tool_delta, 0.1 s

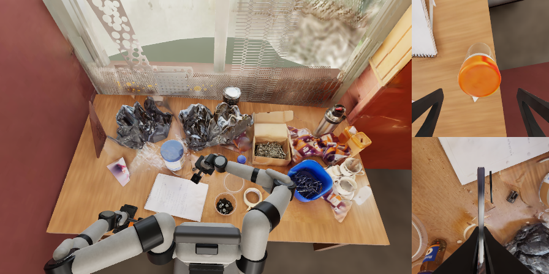R -9 1186 500, -4 100 8, -83 -8 55, 5. L -379 1186 229, -1 100 0, -24 0 -97, 89. Camera 1335, 0 86 52, 100 1 0

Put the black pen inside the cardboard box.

R470479496499498509495 L500500500500500500500
